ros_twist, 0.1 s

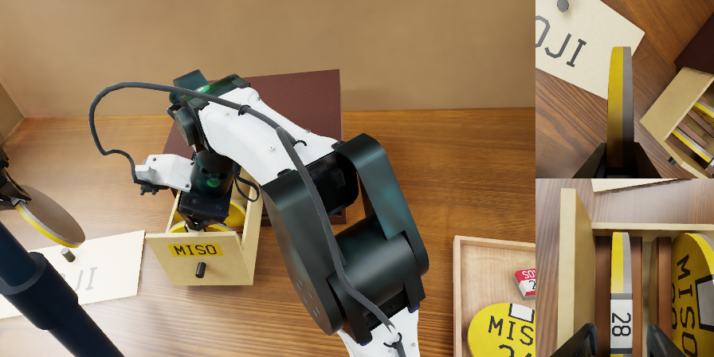R 293 76 174, 0 46 -89, 99 9 5, 26. L 243 313 265, 34 -12 -93, 69 -64 33, 12. Camera -116 -201 700, 66 24 -71, 18 -97 -16

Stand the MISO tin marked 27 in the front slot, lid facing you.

right_twist: {linear: {x: 0.001, y: 0.001, z: -0.005}, angular: {x: 0.00, y: 0.00, z: 0.00}}
right_gripper: {position: 0.026}
left_twist: {linear: {x: 0.000, y: 0.000, z: 0.000}, angular: {x: 0.00, y: 0.00, z: 0.00}}
left_gripper: {position: 0.000}
